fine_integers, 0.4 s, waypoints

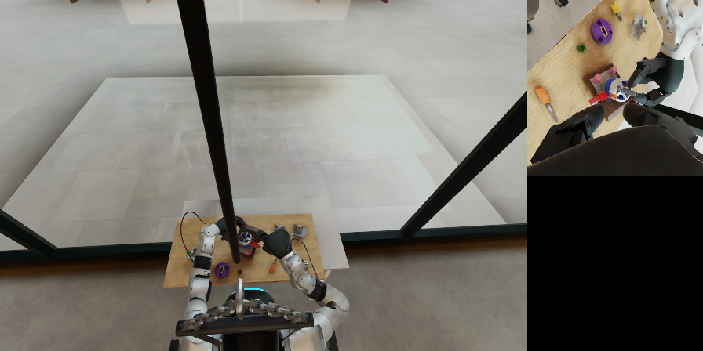R 298 -40 260, 30 56 -77, 55 56 62, 21, tips -26 64 124, -25 92 122, -58 39 54. L 371 30 192, -40 -87 -29, 91 -41 -5, 19, tips 13 67 125, 12 88 123, 46 35 50. Camera -75 -17 1056, 66 -4 -75, -5 -100 1
29839,-3963,26047,10077,26899,10193,2095,-2587,6428,12439,-2540,9232,12205,-5773,3881,5350,37114,3035,19237,17587,11849,-13512,1907,1290,6681,12465,1156,8812,12255,4638,3498,5034

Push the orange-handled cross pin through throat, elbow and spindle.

27504,-5766,16759,8864,28738,2980,2964,-2602,6341,12458,-2540,9232,12205,-5772,3881,5349,37374,7353,20806,17140,11556,-12970,2597,1288,6695,12462,1138,8756,12235,4638,3498,5034
